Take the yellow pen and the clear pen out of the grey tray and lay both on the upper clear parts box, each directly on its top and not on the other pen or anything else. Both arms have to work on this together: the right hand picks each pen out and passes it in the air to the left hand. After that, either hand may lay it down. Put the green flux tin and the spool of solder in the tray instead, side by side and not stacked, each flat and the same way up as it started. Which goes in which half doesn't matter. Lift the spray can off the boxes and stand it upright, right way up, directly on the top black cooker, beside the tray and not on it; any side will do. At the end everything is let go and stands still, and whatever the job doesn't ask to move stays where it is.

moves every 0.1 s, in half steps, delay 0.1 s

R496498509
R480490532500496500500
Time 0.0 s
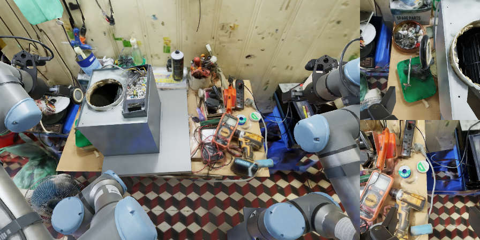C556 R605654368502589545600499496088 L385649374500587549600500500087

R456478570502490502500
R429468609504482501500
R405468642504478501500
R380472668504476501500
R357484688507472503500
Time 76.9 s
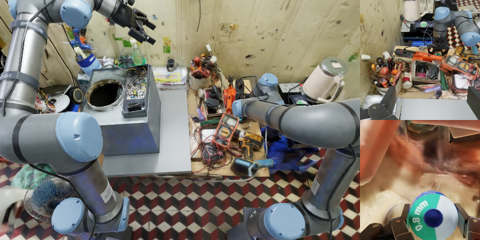C556 R583750412479598499494500600057 L476627431577564505506500400087

R500480500500500500460
R500476502500500500460
R500474500
R500464500
R498464502
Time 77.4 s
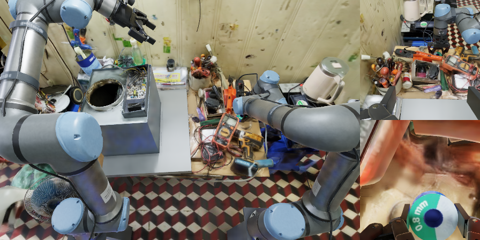C556 R583745412479598498494500600057 L476627431577564505506500400087

R498466502
R498466502
R500478502
R500492502
hold
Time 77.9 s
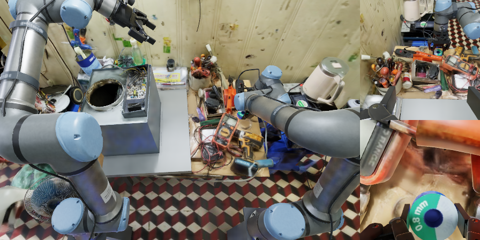C556 R583738412479598499494500600057 L476627431577564505506500400087

hold
hold
hold
R518500509
R573500531
R649500555
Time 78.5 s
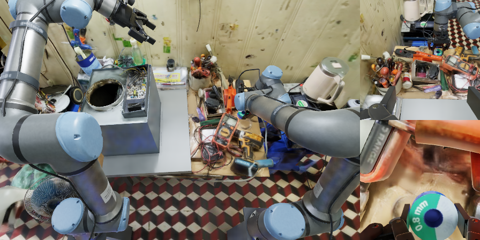C556 R585738413479598499494500600057 L476627431577564505506500400087

R729502566
R785506553
R699504529
R711508506
R733510484
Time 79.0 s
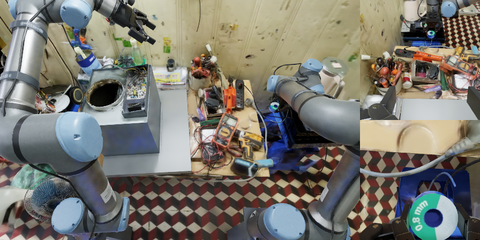C556 R632739423479598499494500600057 L476627431577564505506500400087

R711508484
R681508467
R655508460
R663508456
R569504479
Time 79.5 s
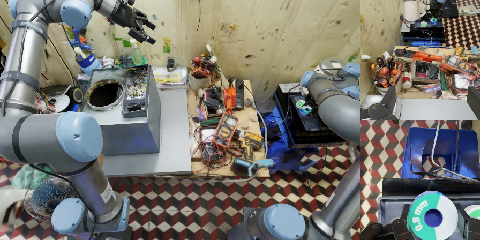C556 R677741417479598499494500600057 L476627431577564505506500400087

R517500495
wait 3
R500510500
R500520500
R500530500
R500532500
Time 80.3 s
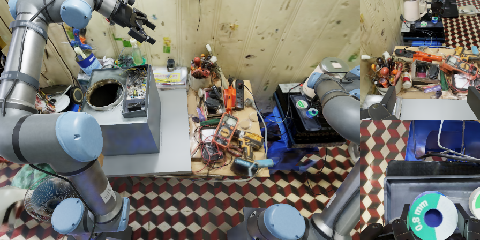C556 R683744415479598499494500600057 L476627431577564505506500400087

R500532500
R500532500
R500530500
R500530498
R500524498
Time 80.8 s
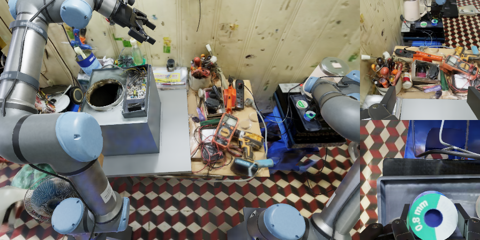C556 R683750415479598499494500600057 L476627431577564505506500400087

R500516498
R500508500
R500506500
R500504500
hold
